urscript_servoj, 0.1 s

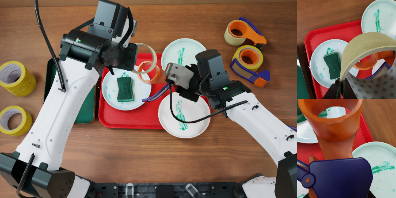R joints 24 89 55 -16 -15 -45, 353 -49 142, 47 48 -74, 88 -36 32, 39. L joints -22 94 99 -67 0 -5, 367 111 278, 43 -17 -89, -27 -96 5, 5. Camera 27 36 890, 33 1 -94, 0 -100 -2
servoj([0.4181, 1.5495, 0.9528, -0.2750, -0.2652, -0.7929]) # right
rq_move(147) # right
servoj([-0.3843, 1.6445, 1.7271, -1.1687, 0.0020, -0.0944]) # left
rq_move(243) # left

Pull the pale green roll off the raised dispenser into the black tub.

servoj([0.4179, 1.5355, 0.9594, -0.2612, -0.2870, -0.7966]) # right
rq_move(255) # right
servoj([-0.3854, 1.6857, 1.7036, -1.1621, -0.0155, -0.0974]) # left
rq_move(255) # left
